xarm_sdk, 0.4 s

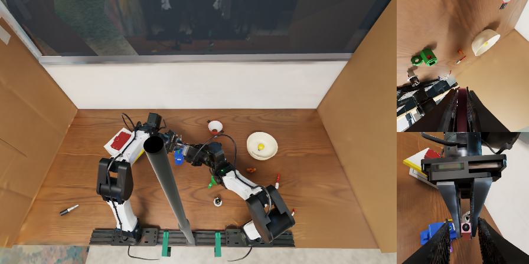R 349 27 217, 56 78 -27, 74 -33 58, 34. L 376 39 191, 2 -85 -53, 74 -35 58, 9. Camera -91 -44 1017, 55 2 -83, 1 -100 -1
right.set_servo_cartesian([349.0, 26.6, 216.6, 115.4, -50.2, 124.1])
right.set_gripper_position(292)
left.set_servo_cartesian([376.1, 38.6, 191.3, 132.6, 38.2, 30.8])
left.set_gripper_position(81)

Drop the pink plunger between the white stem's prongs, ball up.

right.set_servo_cartesian([349.8, 26.0, 216.3, 115.6, -50.5, 123.4])
right.set_gripper_position(0)
left.set_servo_cartesian([376.0, 38.6, 191.4, 132.6, 38.2, 30.8])
left.set_gripper_position(0)
